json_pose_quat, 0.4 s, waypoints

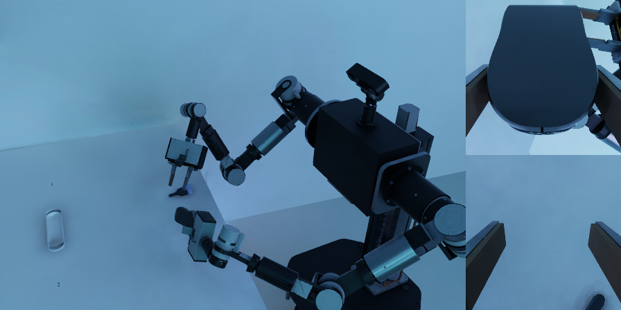R 639 -325 110, 50 43 -75, 66 -75 1, 51. L 661 -130 95, -8 -96 -27, -36 -23 90, 56. Base. Camera 1088 1099 1255, -35 -75 -56, -90 43 0
{"right": {"position": [0.639, -0.325, 0.110], "rotation": [0.122, -0.874, -0.333, -0.332], "gripper": 0.051}, "left": {"position": [0.661, -0.130, 0.095], "rotation": [0.597, 0.779, -0.171, 0.081], "gripper": 0.056}, "base": [0.000, 0.000, 0.000]}

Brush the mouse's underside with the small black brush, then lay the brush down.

{"right": {"position": [0.635, -0.340, 0.101], "rotation": [0.102, -0.897, -0.285, -0.323], "gripper": 0.050}, "left": {"position": [0.661, -0.134, 0.082], "rotation": [0.572, 0.771, -0.248, 0.129], "gripper": 0.050}, "base": [0.000, 0.000, -0.001]}
